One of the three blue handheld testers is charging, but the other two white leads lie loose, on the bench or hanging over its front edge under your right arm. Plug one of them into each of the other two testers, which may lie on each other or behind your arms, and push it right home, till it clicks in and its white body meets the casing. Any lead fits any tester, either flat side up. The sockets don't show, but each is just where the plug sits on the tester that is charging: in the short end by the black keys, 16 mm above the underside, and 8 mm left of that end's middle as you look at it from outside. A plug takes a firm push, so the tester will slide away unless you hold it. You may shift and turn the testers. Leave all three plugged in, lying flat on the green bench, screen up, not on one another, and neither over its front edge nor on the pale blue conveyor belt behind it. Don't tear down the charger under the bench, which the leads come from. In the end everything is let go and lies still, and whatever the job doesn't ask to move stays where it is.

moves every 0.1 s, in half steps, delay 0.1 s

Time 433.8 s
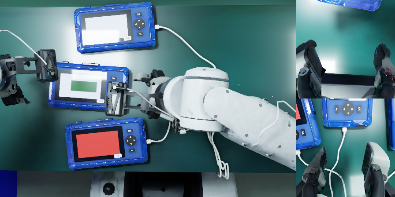C587 R489693256450586509508494600059e590652215 L416696263500600500517500401081e377608199

R503496500
R503500498
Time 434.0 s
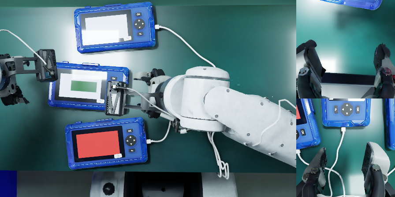C587 R489692257449586509507494600059e590651216 L416697263500600500517500401081e377608199

R503502498
hold
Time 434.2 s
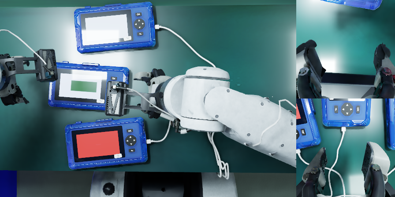C587 R489692257449586509507494600059e590651216 L416696263500600500517500401081e377608199

R504502499
R504502499
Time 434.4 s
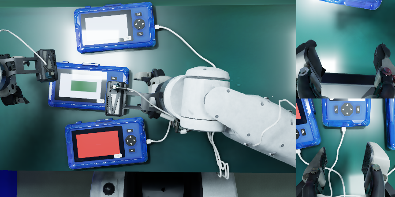C587 R489692257450586509507494600059e590651216 L416696263500600500517500401081e377608200

hold
hold
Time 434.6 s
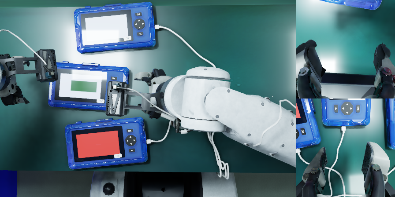C587 R489693256450586509507494600059e590651216 L416697263500600500517500401081e377608200

hold
hold
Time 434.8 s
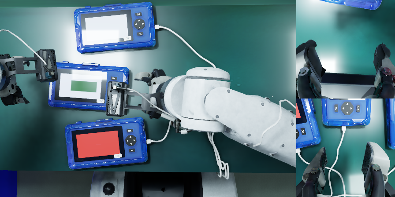C587 R489693256450586509508494600059e590651216 L416697263500600500517500401081e377608200

hold
hold
